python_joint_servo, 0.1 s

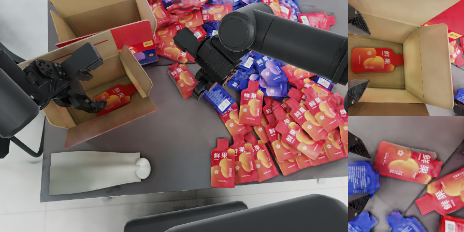R joints -75 -21 91 -68 -110 67 -36, 484 -98 31, 12 -1 -99, 59 -81 8, 60. L joints -65 62 -73 -115 37 59 -31, 470 218 125, 26 -32 -91, -91 -39 -13, 78. Camera 150 49 833, 30 -4 -95, -13 -99 0
right.servo_j([-1.313, -0.374, 1.585, -1.182, -1.914, 1.161, -0.629])
right.gripper.move(0.060)
left.servo_j([-1.129, 1.084, -1.281, -2.014, 0.649, 1.024, -0.535])
left.gripper.move(0.078)

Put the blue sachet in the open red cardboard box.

right.servo_j([-1.255, -0.528, 1.492, -1.388, -1.994, 0.986, -0.745])
right.gripper.move(0.053)
left.servo_j([-1.156, 1.111, -1.244, -2.166, 0.677, 1.147, -0.440])
